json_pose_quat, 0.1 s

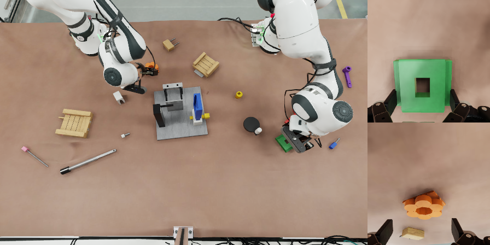R 200 -182 60, -63 17 -76, -27 -96 0, 88. L 580 525 7, 0 0 -100, -87 -49 0, 80. Camera 827 30 932, -34 -2 -94, 0 100 -2
{"right": {"position": [0.200, -0.182, 0.060], "rotation": [0.047, -0.930, 0.126, 0.343], "gripper": 0.088}, "left": {"position": [0.580, 0.525, 0.007], "rotation": [0.000, 0.864, -0.504, -0.003], "gripper": 0.080}}

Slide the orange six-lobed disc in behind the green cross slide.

{"right": {"position": [0.201, -0.182, 0.060], "gripper": 0.089}, "left": {"position": [0.580, 0.524, 0.039], "rotation": [0.007, 0.869, -0.495, 0.002], "gripper": 0.039}}
